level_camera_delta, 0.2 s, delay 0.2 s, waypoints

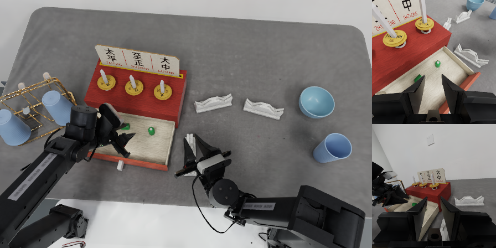R 32 715 247, -43 2 90, 89 20 42, 32. L -163 770 294, 51 73 46, 68 -1 -74, 38. Camera 876, 2 92 38, 100 -2 0

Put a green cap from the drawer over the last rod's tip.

R499500499500500500502 L523521499502497500502
